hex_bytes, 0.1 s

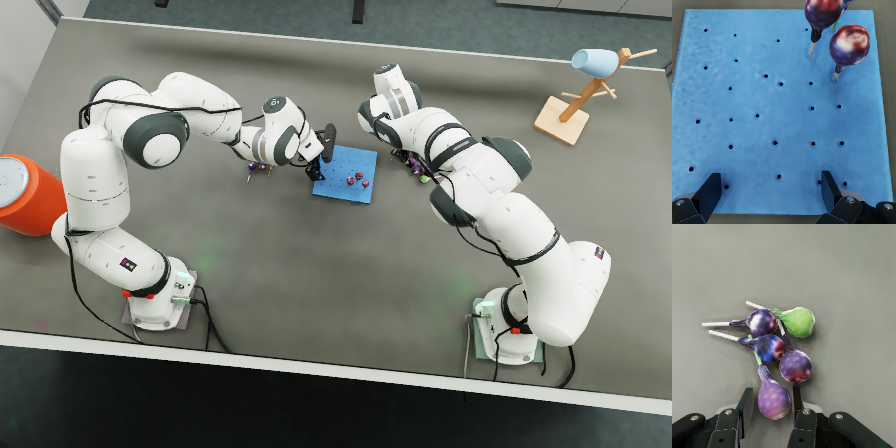R 286 1192 666, 37 85 -38, -71 -1 -71, 36. L -21 1188 634, 37 93 -5, -14 0 -99, 85. Camera 1206, 2 94 34, 100 -2 0

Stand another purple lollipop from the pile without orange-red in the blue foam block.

8037FE80380080080095A8008008008008008000DF
